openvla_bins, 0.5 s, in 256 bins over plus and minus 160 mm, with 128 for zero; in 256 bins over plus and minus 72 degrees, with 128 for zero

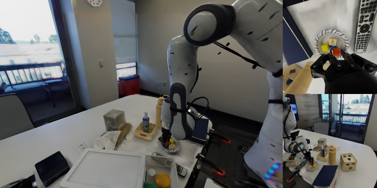R 162 315 772, 5 84 54, -73 40 -55, 43. Camera 625, -2 -93 -36

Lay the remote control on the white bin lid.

89 108 72 95 129 112 223
